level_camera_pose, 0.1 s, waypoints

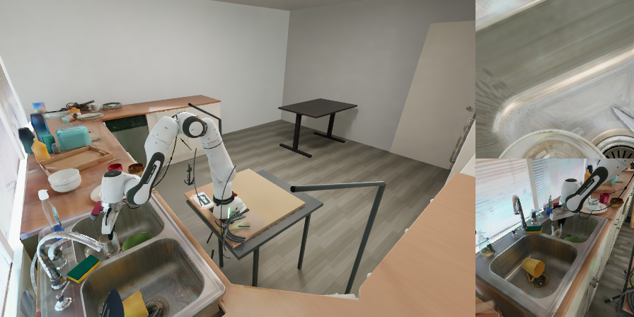R -615 823 828, -20 97 -15, -26 10 96, 7. Camera 814, 0 44 90, 100 0 0
R346706457480597485474510596007

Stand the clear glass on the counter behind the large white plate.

R346706457479596484474510596000
